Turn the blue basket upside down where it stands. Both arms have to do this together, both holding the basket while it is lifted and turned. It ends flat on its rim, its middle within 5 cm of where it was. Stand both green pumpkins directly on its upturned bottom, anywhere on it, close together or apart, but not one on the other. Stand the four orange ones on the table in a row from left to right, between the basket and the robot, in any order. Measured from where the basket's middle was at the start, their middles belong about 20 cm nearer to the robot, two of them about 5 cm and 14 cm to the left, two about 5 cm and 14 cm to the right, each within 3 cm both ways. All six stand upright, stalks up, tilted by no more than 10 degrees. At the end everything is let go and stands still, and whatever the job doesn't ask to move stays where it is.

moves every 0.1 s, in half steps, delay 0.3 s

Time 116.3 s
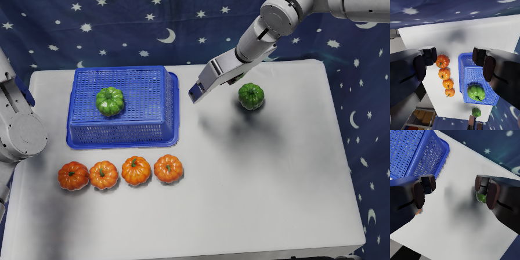C566 R517722378484595527590503543101e592569315 L387708343506599487506512599101e418651309

R578516511501522496500
R544508506503512499500
R518502502500506500500
R506500500
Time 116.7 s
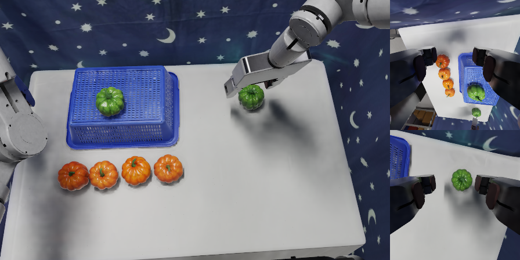C566 R541728381495595531598499518101e594565312 L387708343506599487506512599101e418651309

hold
Re491496495
Re491496495
hold
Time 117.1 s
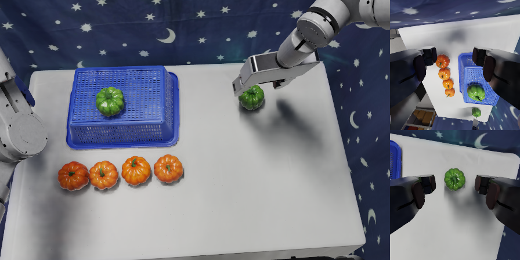C566 R543728382495595531599499517101e595565311 L387708343506599487506512599101e418651309

hold
hold
hold
hold
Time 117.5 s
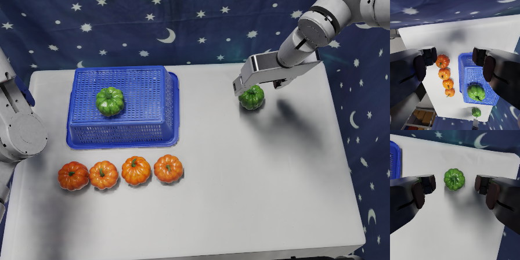C566 R543728382495595531599500516101e594564311 L387708343506599487506512599101e418651309

hold
hold
hold
R496512505
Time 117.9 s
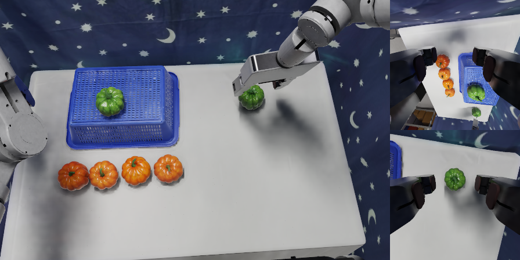C566 R543728382495595531599500516101e594565311 L387708343506599487506512599101e418651309

R497522510
R494534517
R494550517
R496546511
R500540506
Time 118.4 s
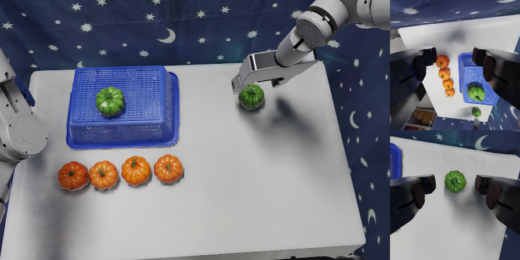C566 R542731384495595532599500516101e593567313 L387708343506599487506512599101e418651309

R499538504
R499536504
R499536504
R501536504
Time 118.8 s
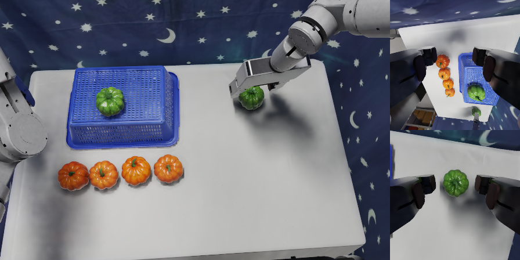C566 R541741386495595532599500516101e590574317 L387708343506599487506512599101e418651309

R501526503
R499518502
R499508502
hold
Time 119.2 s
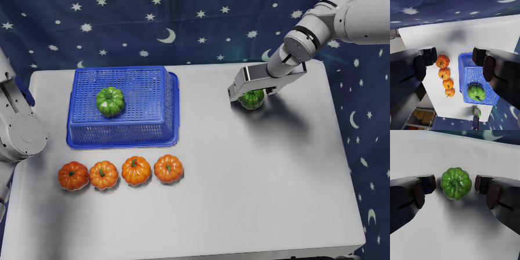C566 R542746387495595531599500516101e589578319 L387708343506599487506512599101e418651309

hold
hold
R503504499
R504508495
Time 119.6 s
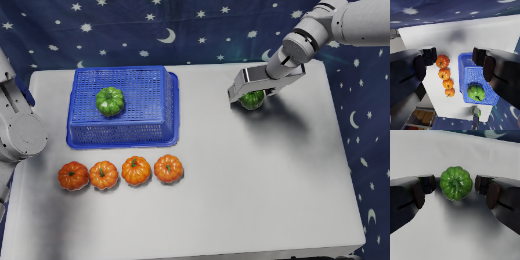C566 R541747387495595532599500516101e588579320 L387708343506599487506512599101e418651309

R502506494
R501504496
hold
hold
hold
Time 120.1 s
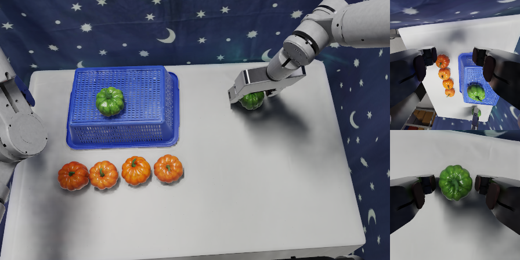C566 R542748387495595532599500516101e588579320 L387708343506599487506512599101e418651309

hold
R500500500500500500492
R500500500500500500492
R500500500502500501489
R500500500500500500488
R501494498500500500505
R497490501502500501507
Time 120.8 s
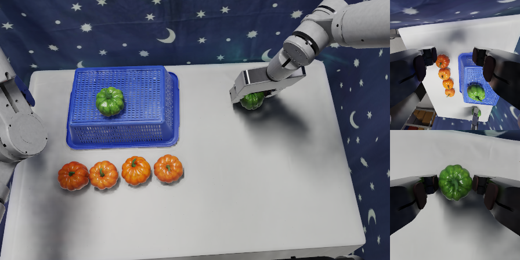C566 R542749387495595532599500516082e588579320 L387708343506599487506512599101e418651309

R500490500
R500488500500500500508
R500492500
R500498500500500500506
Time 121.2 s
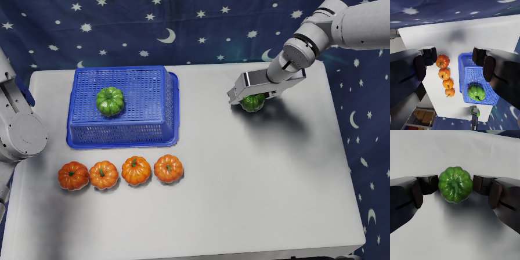C566 R542748386495595532599500516080e588579319 L387708343506599487506512599101e418651309

hold
R500500500500500500505
R500500500500500500505
hold
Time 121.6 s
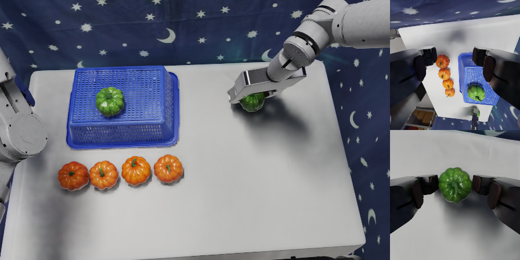C566 R542747386495595532599500517078e588577318 L387708343506599487506512599101e418651309

hold
R500490500500500500505
R500480500500500500505
R497450503
R494424504
R472408501500492500500
R453406495498484499500
R428410487498478499500
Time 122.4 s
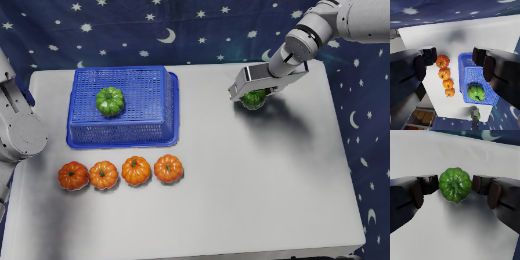C566 R541736386495595531598499518078e590572316 L387708343506599487506512599101e418651309

R415414485499474497500
R400436478499468497500
R387454473498464499500
R376478468498460499500
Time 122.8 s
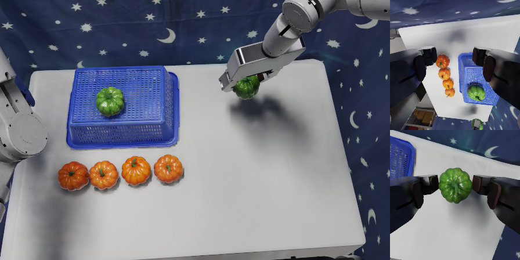C566 R526718383492596528594498535078e590567313 L387708343506599487506512599101e418651309

R368494465500458500500
R368502461499460502500
R368502459499462502500
R368504459499464504500
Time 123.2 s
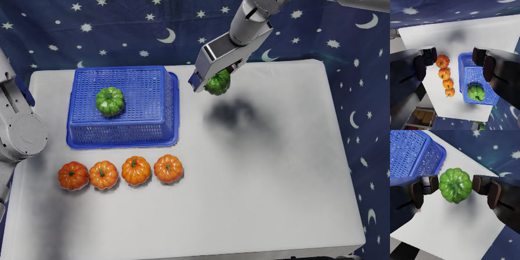C566 R500712377484596525579498561078e582570313 L387708343506599487506512599101e418651309

R366504458499464504500
R385516465501470504500
R401528468501474504500
R442536477499484502500
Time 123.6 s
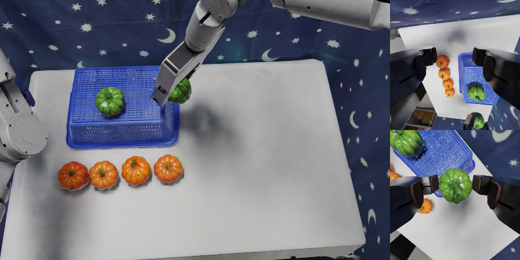C566 R473713370476595519560499580078e571580314 L387708343506599487506512599101e418651309

R472538489500494500500
R491526495
R496514499e505514510
R500506500e508510509
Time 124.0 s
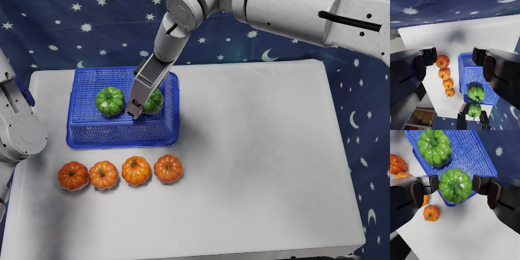C566 R463719366473595517552500586078e564587315 L387708343506599487506512599101e418651309

R497502497
hold
hold
R500500500500500500528
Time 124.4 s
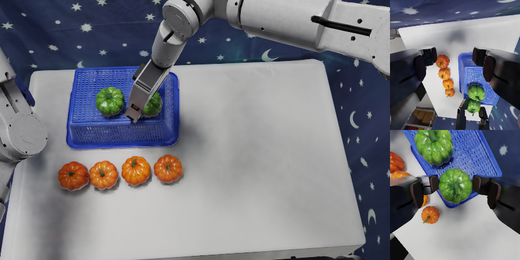C566 R462721366473595517551499586078e563590315 L387708343506599487506512599101e418651309

R500500500499500502528
R500500500499500502508
hold
R503486499
R503472497
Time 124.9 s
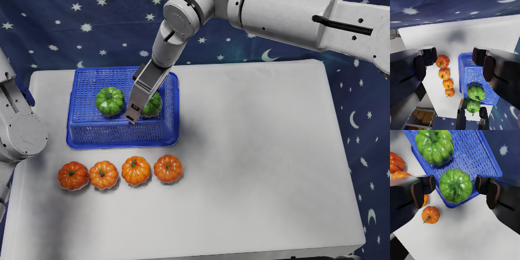C566 R462721366473595517551499586101e564590316 L387708343506599487506512599101e418651309

R508446496
R509422497
R518412497
R527410496
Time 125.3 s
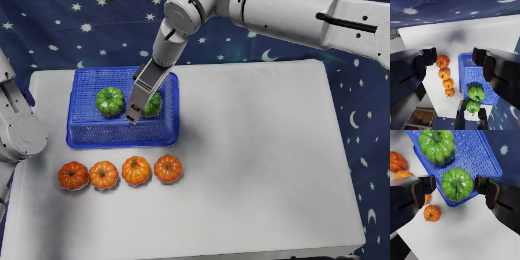C566 R463716364473595516551500586101e566586315 L387708343506599487506512599101e418651309

R534412499
R538418500
R527444500
R516468501
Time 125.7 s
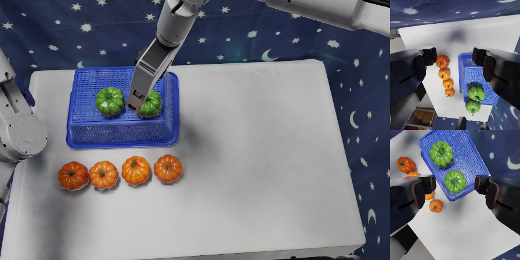C566 R469696363473595516551500586101e572575312 L387708343506599487506512599101e418651309

R506486500
R502494501
hold
hold
